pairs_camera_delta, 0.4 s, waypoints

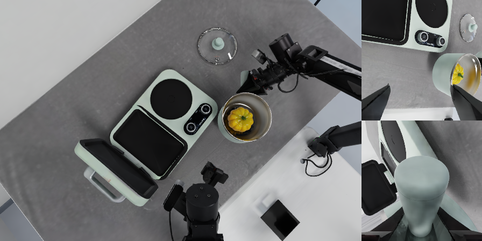R 205 -91 803, -75 46 47, 60 19 78, 26. L 58 149 633, 6 -41 91, 44 -80 -40, 76. Camera 909, 0 -17 -99

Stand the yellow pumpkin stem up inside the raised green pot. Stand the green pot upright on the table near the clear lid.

R: position x=+75 y=-101 z=+50 rotation rx=+0.0 ry=+4.4 rz=+20.3 grip=-26 | L: position x=-97 y=+88 z=-18 rotation rx=+16.6 ry=+6.1 rz=-5.4 grip=-7
